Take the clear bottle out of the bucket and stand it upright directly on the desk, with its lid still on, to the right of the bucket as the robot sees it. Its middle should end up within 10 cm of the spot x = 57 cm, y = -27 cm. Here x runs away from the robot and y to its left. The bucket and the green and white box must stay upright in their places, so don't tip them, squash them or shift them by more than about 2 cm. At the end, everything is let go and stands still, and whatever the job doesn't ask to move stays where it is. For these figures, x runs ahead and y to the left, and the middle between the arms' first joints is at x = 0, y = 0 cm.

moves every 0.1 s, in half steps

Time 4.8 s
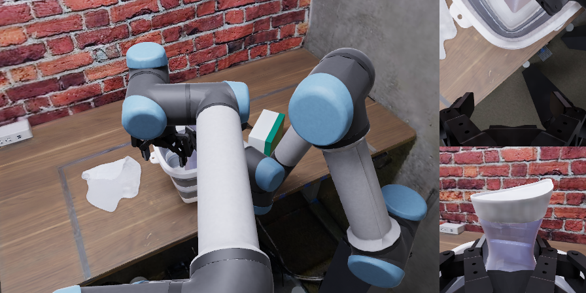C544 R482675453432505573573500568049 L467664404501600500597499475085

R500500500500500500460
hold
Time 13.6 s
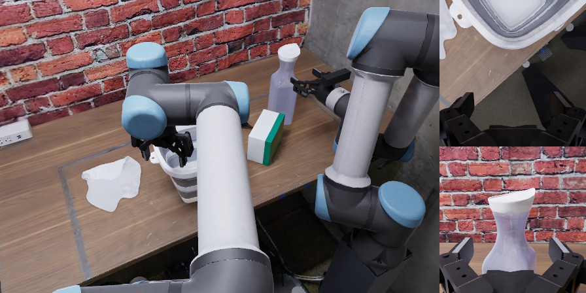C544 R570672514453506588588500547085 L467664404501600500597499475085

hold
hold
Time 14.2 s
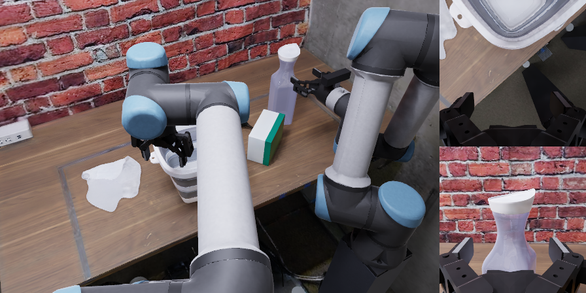C544 R570672514453506588588500547085 L467664404501600500597499475085

done
